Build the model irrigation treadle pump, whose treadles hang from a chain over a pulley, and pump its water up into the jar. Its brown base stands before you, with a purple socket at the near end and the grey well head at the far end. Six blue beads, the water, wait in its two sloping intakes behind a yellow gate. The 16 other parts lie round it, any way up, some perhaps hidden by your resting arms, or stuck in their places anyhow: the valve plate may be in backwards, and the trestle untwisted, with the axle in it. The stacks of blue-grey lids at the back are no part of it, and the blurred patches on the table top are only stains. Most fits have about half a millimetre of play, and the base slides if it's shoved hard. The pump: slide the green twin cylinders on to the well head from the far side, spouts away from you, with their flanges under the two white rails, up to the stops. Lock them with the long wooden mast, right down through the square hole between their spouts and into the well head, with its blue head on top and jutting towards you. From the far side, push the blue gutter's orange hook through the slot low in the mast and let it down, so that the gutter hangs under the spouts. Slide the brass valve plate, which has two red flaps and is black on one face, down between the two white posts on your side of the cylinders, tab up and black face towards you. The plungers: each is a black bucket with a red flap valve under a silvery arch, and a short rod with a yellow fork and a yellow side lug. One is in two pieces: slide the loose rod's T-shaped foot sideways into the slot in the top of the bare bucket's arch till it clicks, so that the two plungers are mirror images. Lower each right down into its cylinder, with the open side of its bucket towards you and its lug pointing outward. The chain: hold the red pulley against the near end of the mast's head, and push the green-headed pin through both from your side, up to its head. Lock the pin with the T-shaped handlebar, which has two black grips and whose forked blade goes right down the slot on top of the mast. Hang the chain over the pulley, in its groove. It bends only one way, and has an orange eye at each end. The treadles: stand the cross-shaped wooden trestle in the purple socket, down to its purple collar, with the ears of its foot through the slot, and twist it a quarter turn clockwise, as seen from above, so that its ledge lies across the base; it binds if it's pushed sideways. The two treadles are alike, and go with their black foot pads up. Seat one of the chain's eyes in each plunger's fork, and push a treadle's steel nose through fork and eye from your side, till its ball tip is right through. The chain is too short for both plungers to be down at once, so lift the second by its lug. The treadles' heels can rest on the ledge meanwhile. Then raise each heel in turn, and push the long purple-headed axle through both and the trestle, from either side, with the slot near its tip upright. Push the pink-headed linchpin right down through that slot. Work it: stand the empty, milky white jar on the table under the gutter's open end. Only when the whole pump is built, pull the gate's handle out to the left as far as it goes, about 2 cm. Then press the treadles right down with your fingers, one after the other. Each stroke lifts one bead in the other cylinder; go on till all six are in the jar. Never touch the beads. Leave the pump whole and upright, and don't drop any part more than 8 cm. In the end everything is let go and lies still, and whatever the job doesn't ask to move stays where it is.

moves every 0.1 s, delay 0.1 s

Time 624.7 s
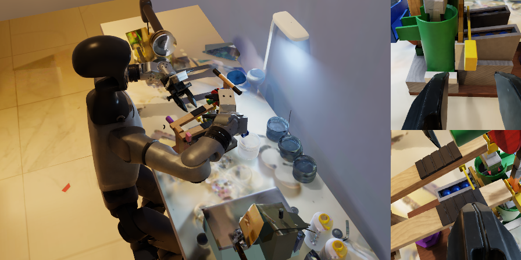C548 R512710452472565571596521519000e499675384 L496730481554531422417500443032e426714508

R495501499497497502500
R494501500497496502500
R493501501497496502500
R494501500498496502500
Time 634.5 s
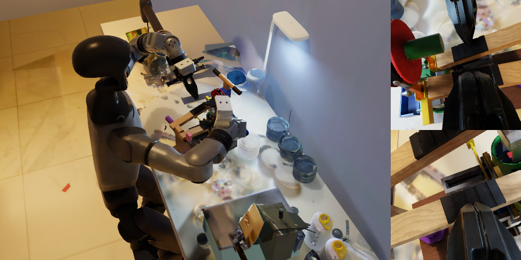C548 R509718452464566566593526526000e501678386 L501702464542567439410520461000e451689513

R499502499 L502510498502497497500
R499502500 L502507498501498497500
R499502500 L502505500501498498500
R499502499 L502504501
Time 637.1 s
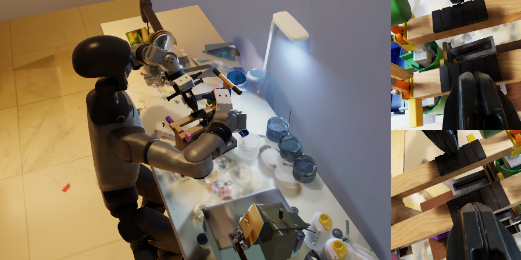C548 R508712452464568564593526525000e500674386 L501715463546567442412524459000e448697513

R500493502 L501506501
R500493502 L501505501
R501493502 L501505501
R501493502 L501506501
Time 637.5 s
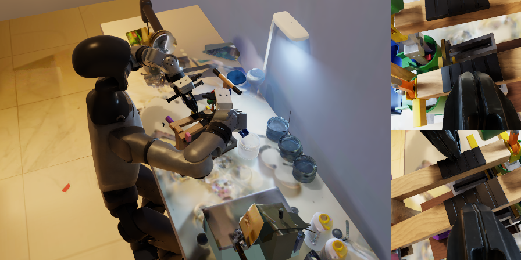C548 R508712452464568564593526525000e500674386 L501717463546567442412525459000e447698513

R501494501 L501506501
R501495501 L500505501
R501495501 L500504502
R501496501 L499504502
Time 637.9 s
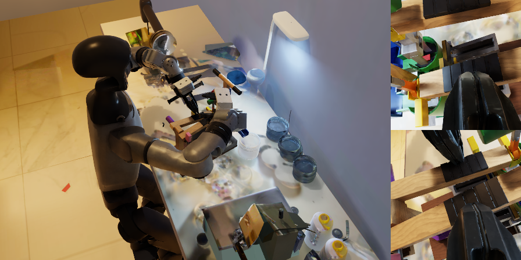C548 R508711452463568564593526526000e500674386 L501718462547566442413526459000e447699513

R501496501 L499504502
R501496501 L499504502
R501496501 L499504502
R501496501 L499504502
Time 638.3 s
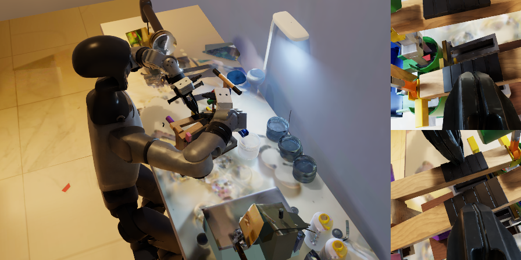C548 R508711452463568564593526526000e500674386 L501718462547566442413526459000e447699513

R501496502 L499504502
R500496502 L499504502
R500497501 L499503502
R500498501 L499504502
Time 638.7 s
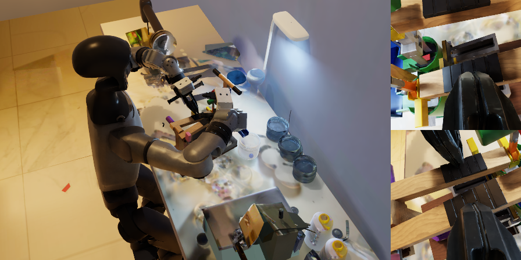C548 R509711452464567565593526525000e500674386 L501718462547566442413526459000e447699513

R500498501 L499503502
R500498501 L499503502
R500498501 L499503502
R500498501 L499503502
R500498501 L499503502
R500498501 L499503502
L499503502
L500502501
L500503501
L499503501
L499502501
R500504500 L499497501
R500507500 L499491501
R500510500 L499485501
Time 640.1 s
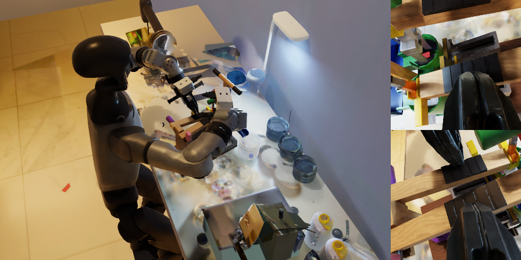C548 R509711452464567565593525526000e500674386 L501718463547567443413525459000e447698513

R499512499 L501481501
R499513499 L502481501
R499512499 L502483501
R499510499 L501486501
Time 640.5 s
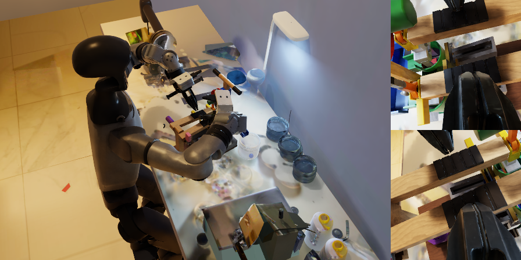C548 R509713452464566566593526525000e500676386 L500713463546568443412525459000e449696513

R499510499 L501491500
R499511499 L502494500
R499511499 L502495500
R498511498 L502495500
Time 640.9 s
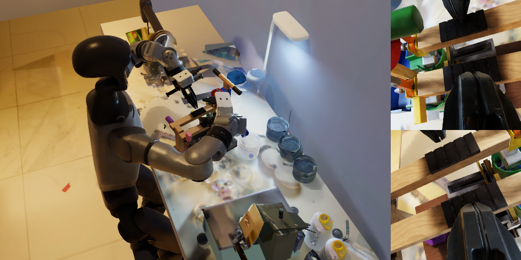C548 R509715453464566566593525526000e501677386 L500711463545568443412524459000e449694513

R498510498 L502495500
R499510498 L502495500
R499509499 L502495500
R499507499 L502495500
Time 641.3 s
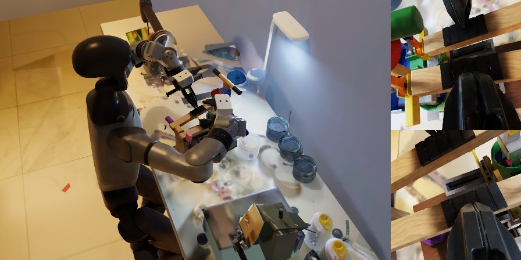C548 R509717453464566566593525526000e501678386 L500711463545568443412524459000e449694513

R499505498 L502496500
R499505498 L502496500
R499504498 L502496500
R499504498 L502496500
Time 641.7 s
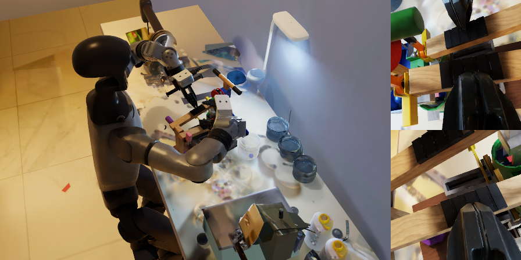C548 R509718453464566566593525526000e501678386 L500711463545568443412524459000e449694513

R499504498 L502496500
R499504498 L502497500
R499504498 L502497500
R499504498 L502497500
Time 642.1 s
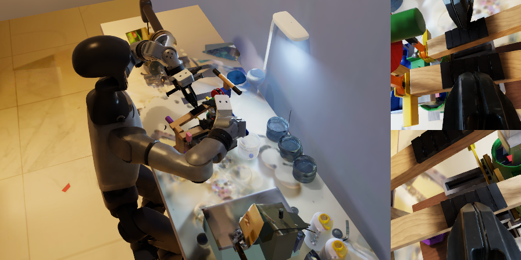C548 R509718453464566566593525526000e501678386 L500710463546568443412524459000e449694513

R499503499 L502498500
R499503499 L501498500
R499502499 L501498500
R499502499
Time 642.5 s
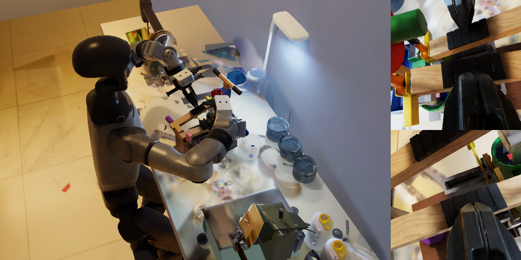C548 R509718452464566566593525526000e501678386 L500710463546568443412524459000e449694513

R499502499
R499502499 L501498500
R499502499
R499502499
R499502499
R500502499
R500502499
R500502499
R500502499
R500502499
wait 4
R500496499 L500504500
R500490499 L500508500
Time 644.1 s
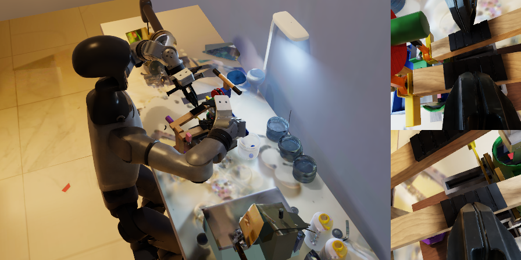C548 R509718452464566566593525526000e501678386 L501710463546567442412525459000e449694513

R499484499 L500511500
R500480501 L500512500
R499478502 L499512500
R500478503 L499510499
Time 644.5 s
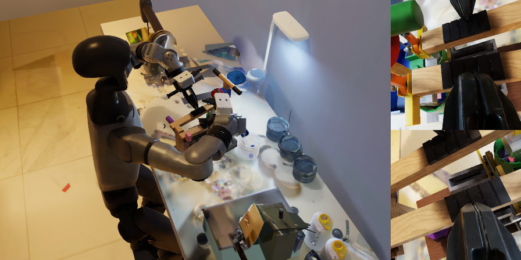C548 R508716451464568563593527525000e500676386 L501713463546567442413524458000e448696513

R500481503 L499508499
R501486503 L500508499
R501490503 L499509499
R501491503503500499500 L499509499
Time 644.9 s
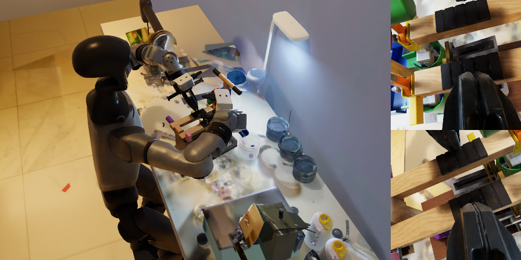C548 R508712451463568563593527525000e500674386 L501715463547567442413524458000e447697513

R501492503503500499500 L499509499
R501492503503499499500 L499508499
R501492504503499499500 L499509499
R501492503503500499500 L498508500
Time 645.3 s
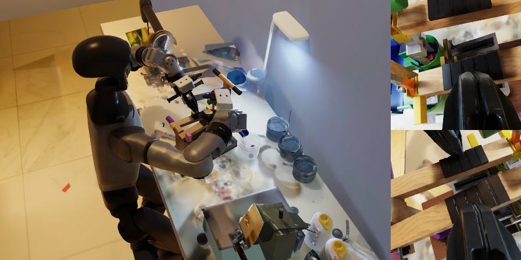C548 R508712451463568564593527525000e500674386 L501717463547566442413525458000e447698513

R501493503 L498507500
R501494503 L498506500
R500494503 L498506500
R500494503 L498506500
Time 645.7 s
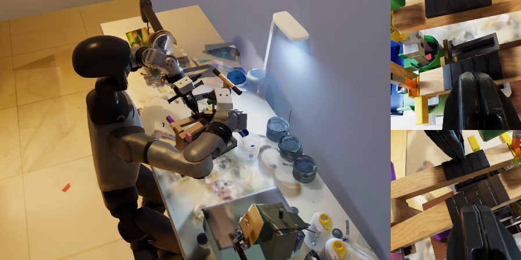C548 R508711451463567564593527525000e500674386 L501717463547566441413526458000e446699513

R500494503 L498505500
R501495503 L497506500
R501495503 L498505500
R501495502 L498505500
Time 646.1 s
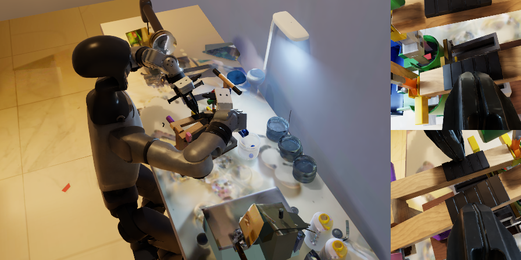C548 R508711451463567564593527525000e500674386 L501717463547566442413526458000e446699513

R501495502 L497505500
R501495503 L498505500
R501495502 L497505500
R501495502 L497505500
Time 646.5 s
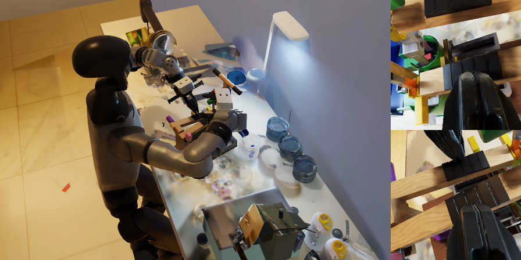C548 R508711451463567564593527525000e500674386 L501717463548566442413526458000e446699513

R501495502 L498505500
R501495503 L497505500
R501495503 L497505500
R501496502 L498505500
R500496502 L498505500
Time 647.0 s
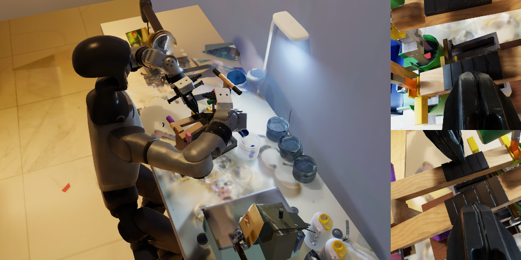C548 R508711452464567564593527525000e500674386 L501718463547566442413526458000e446699513

R500496502 L498505500
R500496502 L497505500
R500496502 L497505500
R500496502 L498504500
R500497501 L498504500
R500497501 L498505500
R500497501 L498504500
R500497501 L498504500
R500497501 L498504500
R500498501 L498504500
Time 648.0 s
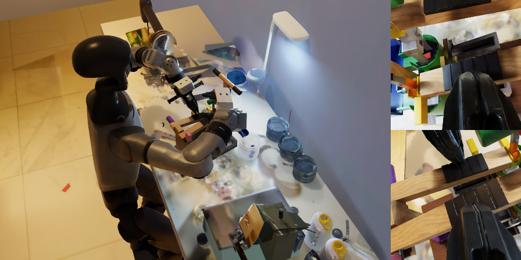C548 R509711452464567565593526525000e500674386 L501718463548566442413526458000e446699513

L498504500
L497504500
L498504500
L498504500
L498504500
L498504500
R500503500 L498498500
R500507500 L498492500
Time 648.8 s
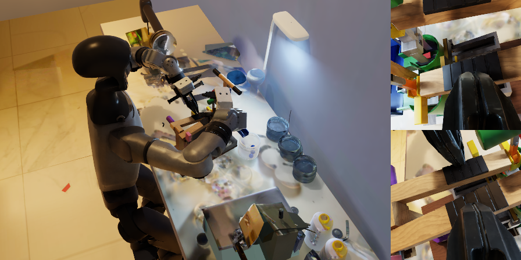C548 R508710452464567565593526526000e500674386 L501718463548566442413526458000e446698513

R500510500 L498486500
R500512500 L500481499
R500512500 L501481500
R500513500 L501483500
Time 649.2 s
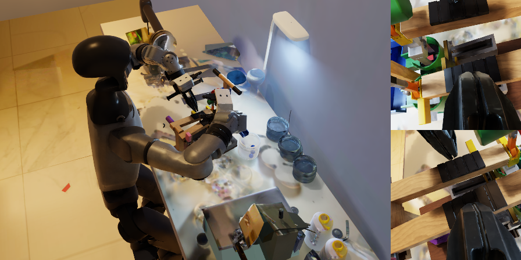C548 R509712452464566566593526526000e500675386 L500714463546568443412525459000e448696513

R500511499 L501486500
R500511499 L501491500
R500511499 L501494500
R499511499 L501496499
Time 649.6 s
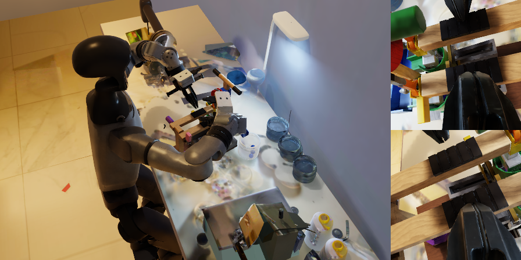C548 R509715452464565566593526526000e500677386 L500711463546568443412524459000e449694513

R499510499 L501495499
R499510499 L501495499
R499511499 L501496499
R499509499 L502496499
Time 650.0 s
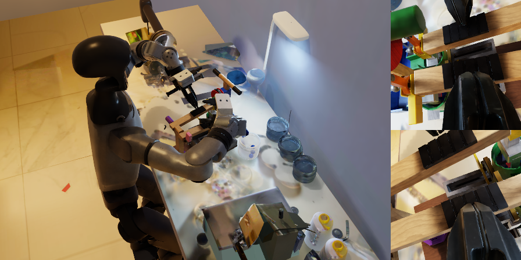C548 R509717453464565566593526525000e501677386 L500711463545568443412524459000e449694513

R499507499 L502496499
R499505499 L501496499
R499505499 L501496499
R499505499 L501496499
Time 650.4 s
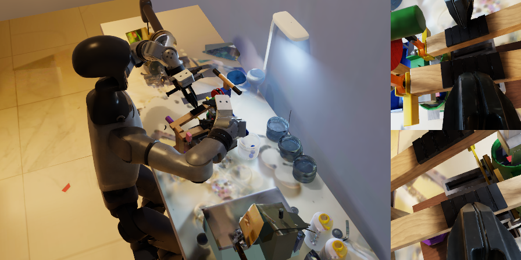C548 R509718453464566566593526525000e501678386 L500711463545568443412524459000e449694513

R499504499 L501496499
R500504499 L501496499
R499504499 L501496499
R499504499 L501497499
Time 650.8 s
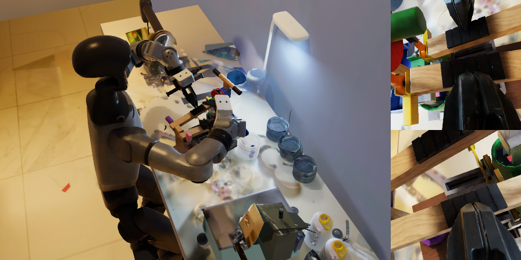C548 R509718453464566566593525526000e501678386 L500711463546568443412524459000e449694513

R499504498 L501497499
R500503498 L501496499
R500503498 L501496499
R500503498 L501497499
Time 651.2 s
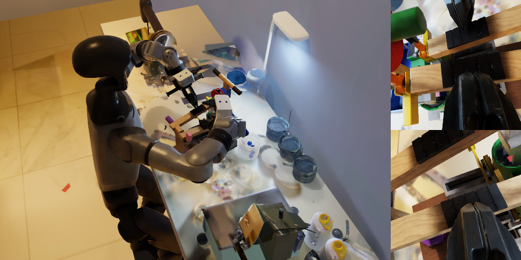C548 R509718453464566566593525526000e501678386 L500711463546568443412524459000e449694513

R499504498 L501497499
R499504498 L501497499
R499503498 L501496499
R500503498 L501497499
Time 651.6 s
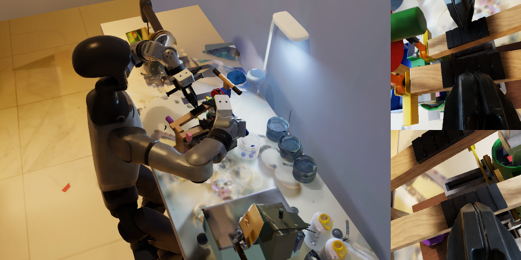C548 R509718453464566566593525526000e501678386 L500711463546568443412524459000e449694513

R500503498 L501497499
R500503498 L501497500
R500503499 L501497500
R500503499 L501497499
R499503499 L501497499
R500503499 L501497500
R499503499 L501498500
R499503498 L501498500
R500503498 L501497499
R500503498 L501498499
R500503499 L501498500
R499497499 L501501500
R500491499 L501505499
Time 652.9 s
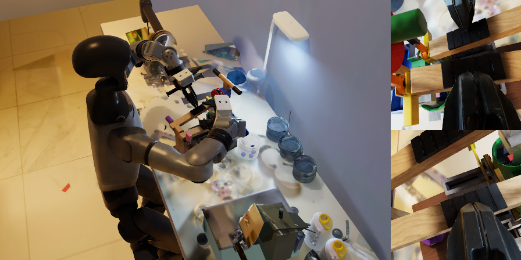C548 R509718453464566566593525526000e501678386 L500710463546568442412524459000e449694513

R499486498 L501508500
R499483499 L501508500
R499482500 L501507499
R499484501 L501506499
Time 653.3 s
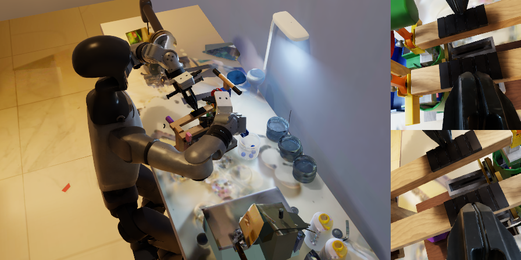C548 R509714452464567565593525526000e500676386 L500714463545568442412523458000e448696513

R500487500 L501505499
R501492500 L501505499
R501496500 L501505499
R500498500 L501505499
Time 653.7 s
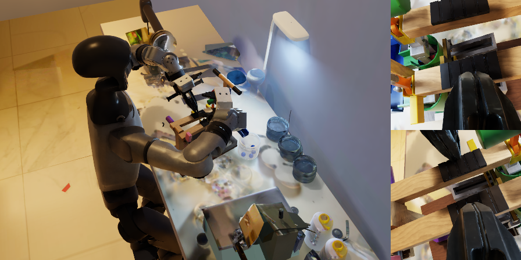C548 R508711452464567565593526526000e500674386 L500716463546568442412523458000e447697513

R500498500 L501505499
R500498500 L500505499
R500498501 L500505499
R500498501 L500504499
